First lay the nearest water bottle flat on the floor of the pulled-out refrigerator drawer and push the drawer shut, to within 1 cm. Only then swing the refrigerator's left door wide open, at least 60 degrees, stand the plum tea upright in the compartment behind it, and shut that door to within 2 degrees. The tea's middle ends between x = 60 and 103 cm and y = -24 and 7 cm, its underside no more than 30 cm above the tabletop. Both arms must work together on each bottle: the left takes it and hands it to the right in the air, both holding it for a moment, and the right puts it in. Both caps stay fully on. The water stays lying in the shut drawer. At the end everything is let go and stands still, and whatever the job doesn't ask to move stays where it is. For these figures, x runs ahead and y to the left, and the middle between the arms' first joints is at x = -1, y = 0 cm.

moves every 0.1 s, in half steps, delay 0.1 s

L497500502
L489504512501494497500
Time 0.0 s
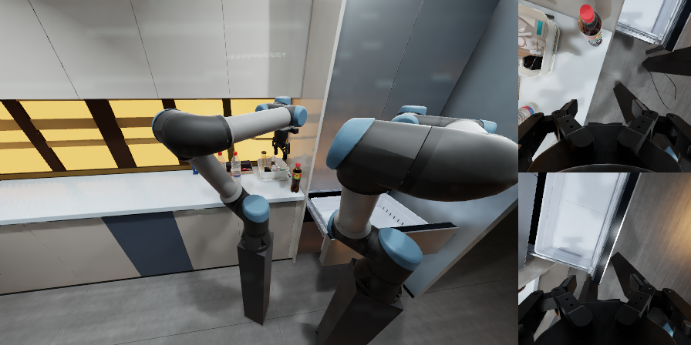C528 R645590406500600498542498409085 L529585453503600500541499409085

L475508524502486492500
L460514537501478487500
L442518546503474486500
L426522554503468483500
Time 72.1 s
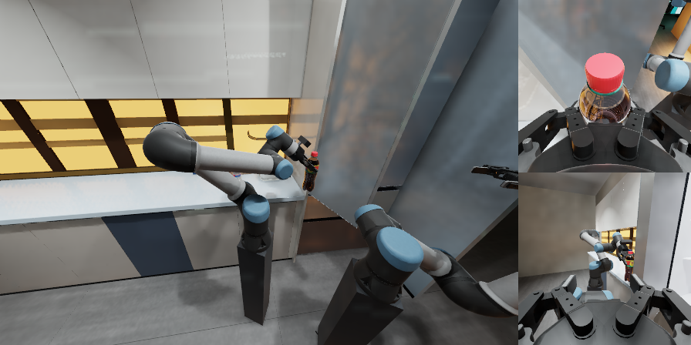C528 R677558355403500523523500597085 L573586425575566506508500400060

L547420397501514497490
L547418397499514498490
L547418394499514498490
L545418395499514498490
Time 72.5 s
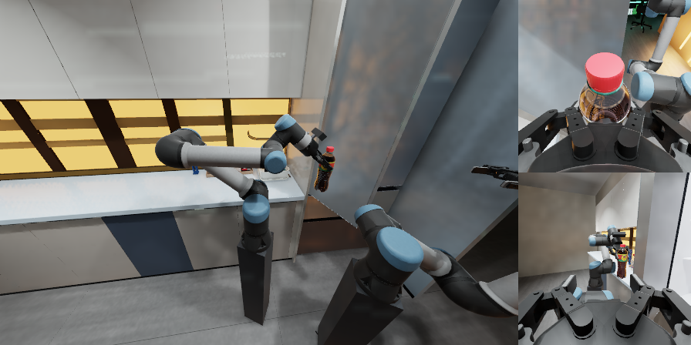C528 R677558355403500523523500597085 L582573406575566499499500400060

L545418395501514497490
L547418397501514497490
L545420395501514497490
L547420394499514498490
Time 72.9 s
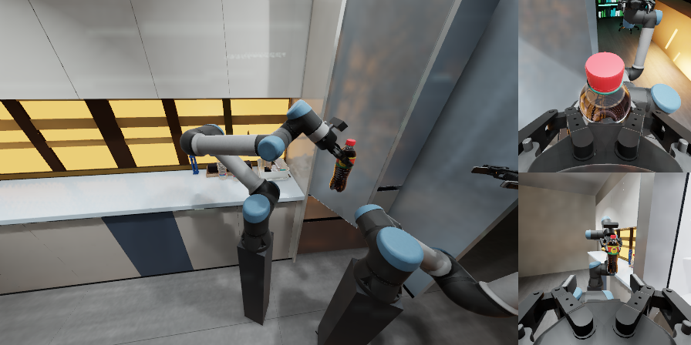C528 R677558355403500523523500597085 L589561389575565493491500400060

L529448432499508498490
L513474472
hold
L500496500
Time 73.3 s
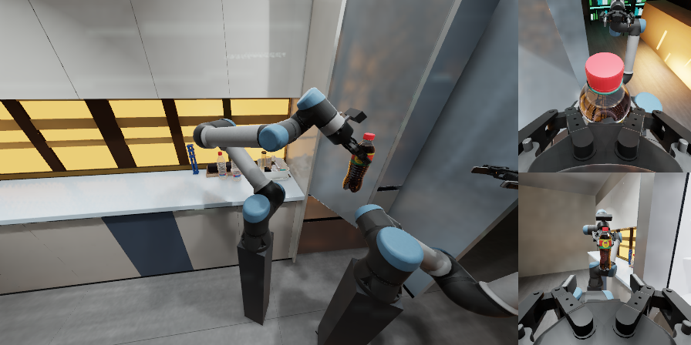C528 R677558355403500523523500597085 L594553378575565489486500401060

L500496500
L500496500
L500496500
L500496500
L508490497
L526472488
L555448475
L587430464
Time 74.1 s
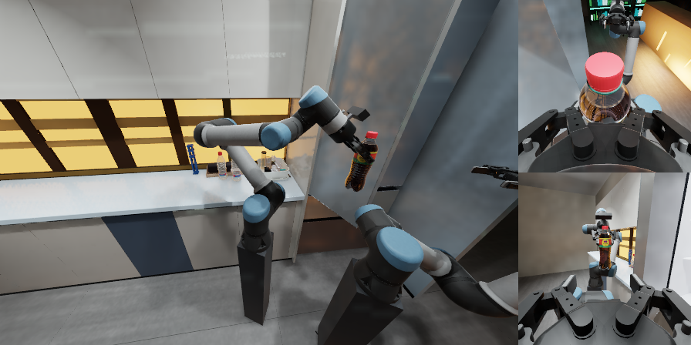C528 R677558355403500523523500597085 L598549376575565489486500401060

L617422456
L643422448
L664430446
L677446449
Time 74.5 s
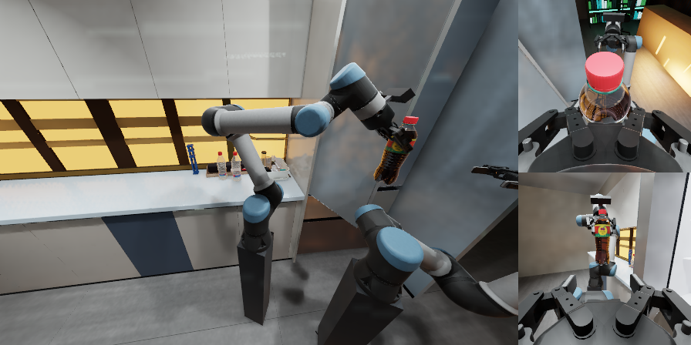C528 R677558355403500523523500597085 L622535367575565489486500401060

L680464457
L671482465
L650494477
L620504485499502498490
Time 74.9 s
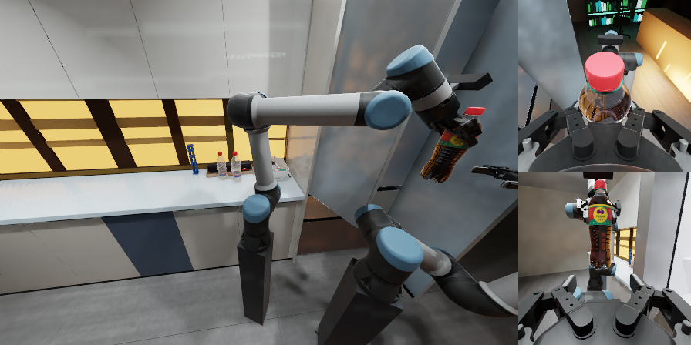C528 R677558355403500523523500597085 L653531360575565489486500401060

L577504492
L535502498
L508498502
L501498504
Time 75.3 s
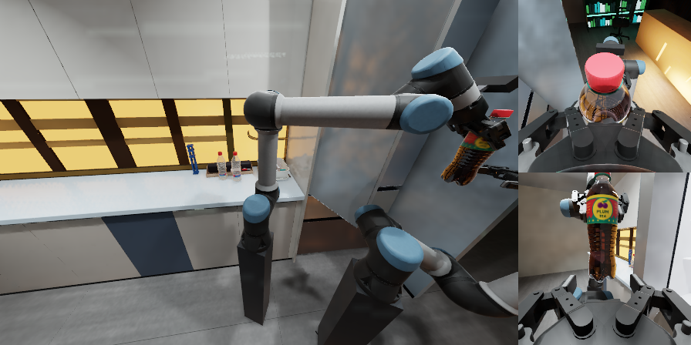C528 R677558355403500523523500597085 L662532359575565488485500401060

hold
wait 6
R473478506
R446458512
R423442518
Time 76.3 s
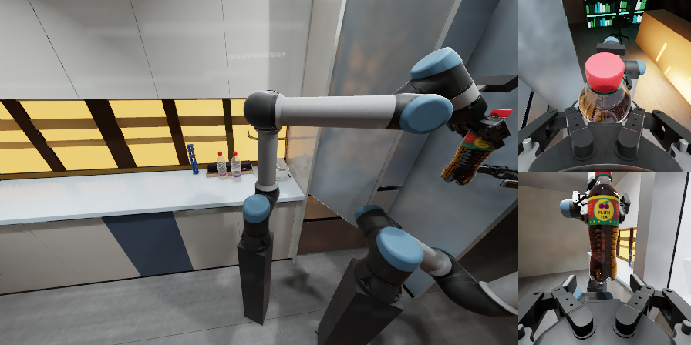C528 R675556356403500523523500597085 L663532359576564488485499401060

R421442519
R427446517
R433452516
R450464512
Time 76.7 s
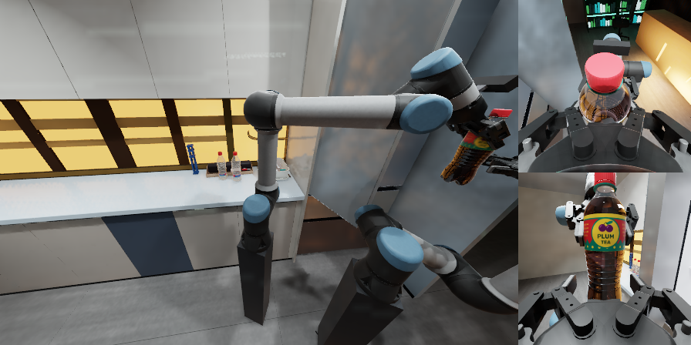C528 R660545359403499523523500597085 L663532359576564488485499401060

R459472511
R478484507500500500460
R489490505500500500460
R497496502500500500460
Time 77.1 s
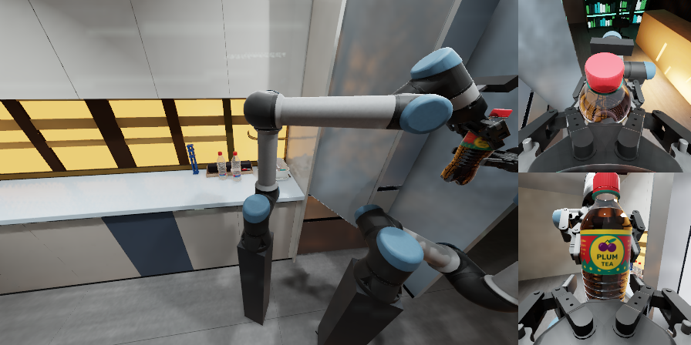C528 R656542360403499523523500597077 L663532359576564488485499401060

R497498502499500498460
R497498502499500498460
R496498501499500498460
R498498501500500500460
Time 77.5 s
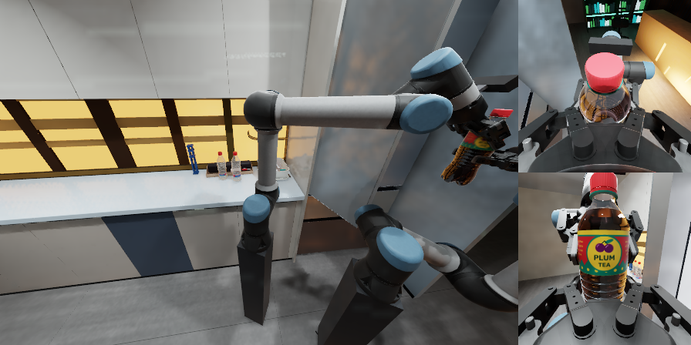C528 R656542360403500523523501597057 L662532359576564488485499401060

hold
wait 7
L500500500502498499524
L500500500502498499524
L500500500502500499524
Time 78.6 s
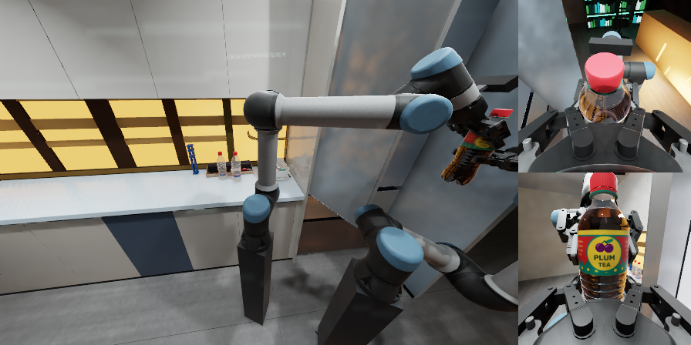C528 R656542360403500523523501597057 L663532359576564489486500401067

L500502500500500500518
L500502500501500502505
hold
L501504497
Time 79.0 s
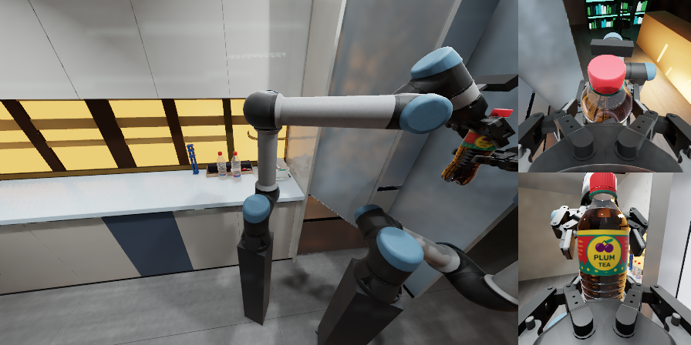C528 R656542360403500523523501597057 L663531359576564489486500401085

L499506496
L499506496
L499508496
L499508496
L499508496
L462484501498498501500
L425458507498496501500
L394440511499494503500
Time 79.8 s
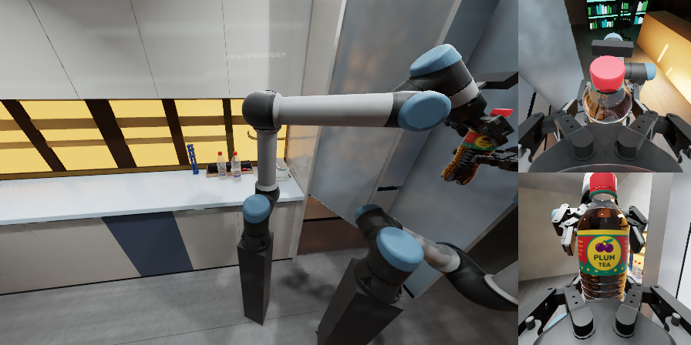C528 R655542360403500523523501597057 L659528360576564490487500401085

L394440511501494502500
L394442511501492502500
L396442509501492502500
L396442509499492503500
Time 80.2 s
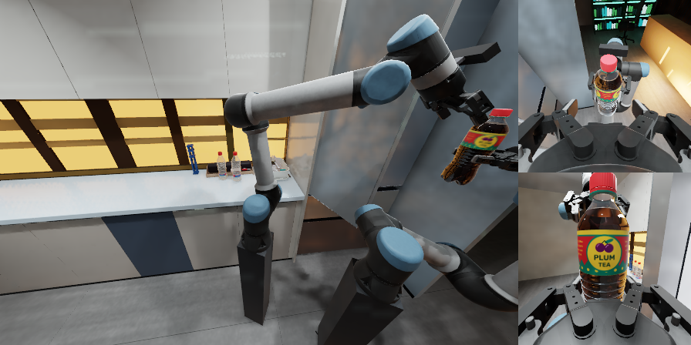C528 R655542360403500523523501597057 L640516363577563494492500400085

L396438509499494503500
L396438509501494502500
L396436509501494502500
L396438509500492500500
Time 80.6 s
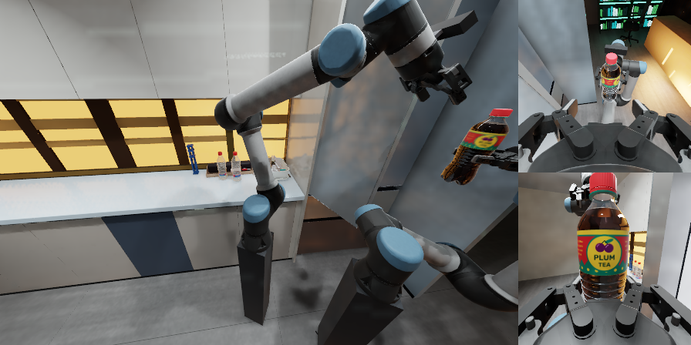C528 R655542360403500523523501597057 L620504366577564497497500400085

L396436509498492501500
L396436509500494500500
L396434509501494502500
L436460504
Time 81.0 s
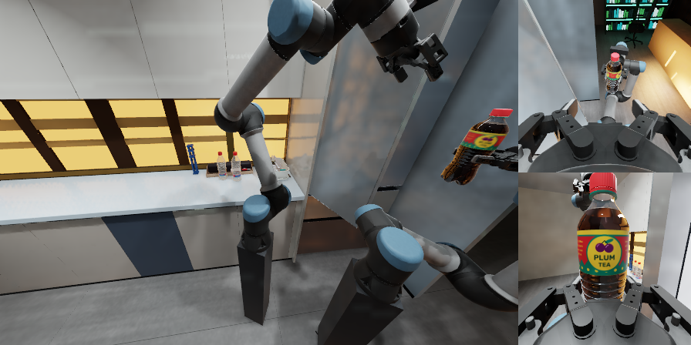C528 R655542360403500523523501597057 L601491369577564501502500400085

L474486498
L501506494
L500506493
L501506494
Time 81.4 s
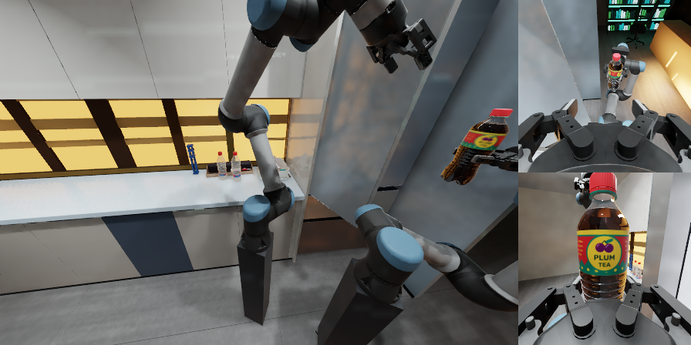C528 R655542360403500523523501597057 L595487369577564502503499400085

L501506494
L501506494
L501506494
L501506494
L501506494
L502504496
L502504496
L502504496
L501504494
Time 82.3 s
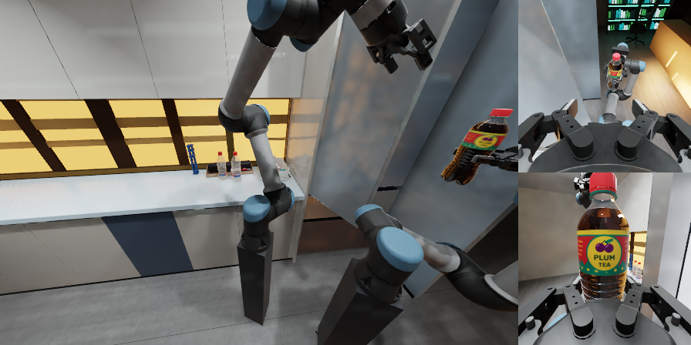C528 R655542360403500523523501597057 L595487369577564502503500400085

L501504494
L501504497
L501504497
L501504497
L501502497
hold
hold
L501504497
L501504497
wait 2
R504506507
R515526526500506500490
R531554557500512500490
R547586589500518500490
R554612618500522500490
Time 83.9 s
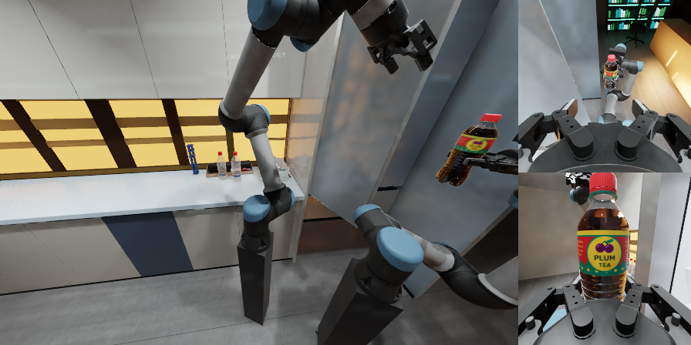C528 R659549369404500529529501596057 L595488369577564502503500400085

R557636640501526502490
R555654658501530502490
R547668668501532502490
R534674674500534500490
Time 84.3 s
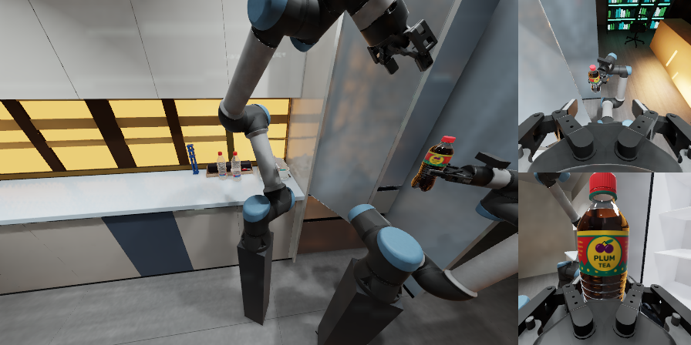C528 R668572393410500543543500590057 L595488369577564502503500400085

R521678671500532500490
R508674663501530502490
R497664646501528502490
R488646626501526502490
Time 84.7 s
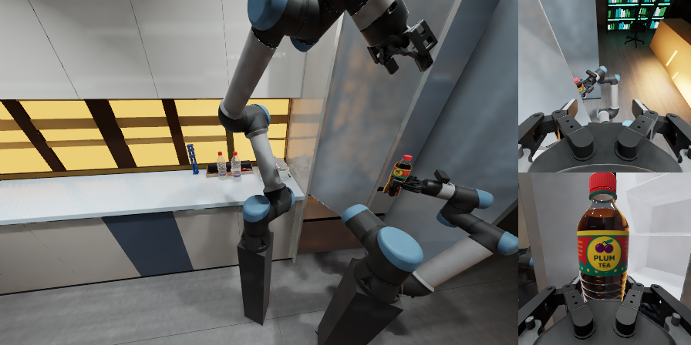C528 R671607426422500562562500578057 L595488369577564502503500400085

R484622602500522500490
R482594574498518501490
R488560544498510501490
R495530518
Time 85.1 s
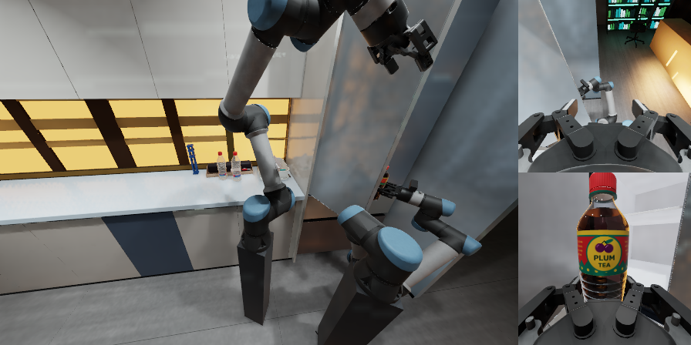C528 R668624442429501571571500571057 L595488369577564502503500400085

R499510506
R500506500
R500506500
R500506500
R500504500
R500504500
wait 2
R498504508
R494506535500504500490
R488508573
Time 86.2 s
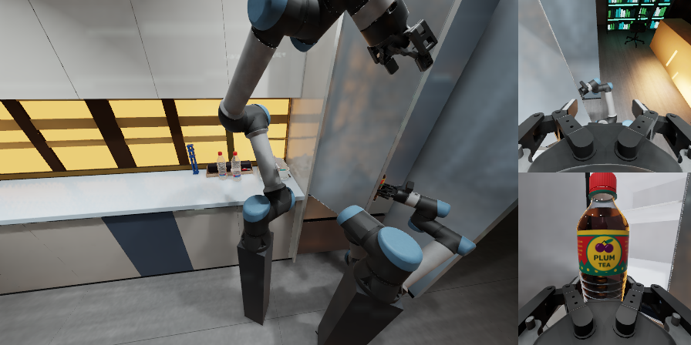C528 R667626444430500571571500570057 L595488369577564502503500400085

R478508611500508500490
R465508641502508499490
R447510663502512499490
R432510675502510499490
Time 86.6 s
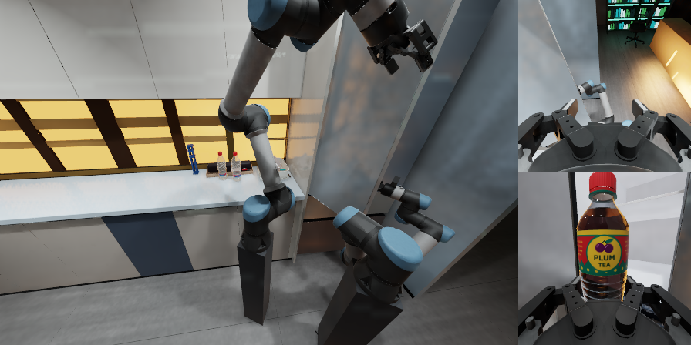C528 R661628468434500575575500566057 L595488369577564502503500400085

R414510680500512500490
R400510678500512500490
R387508666502512499490
R384506650502510499490
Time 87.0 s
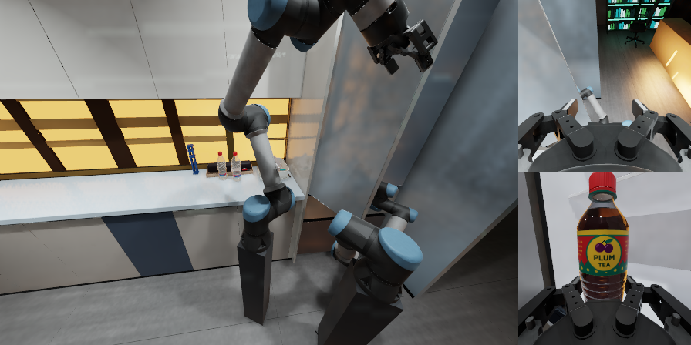C528 R644631500440500580580501560057 L595488369577564502503500400085

R385504630501510497490
R396504603501508497490
R417500574502506499490
R448496544
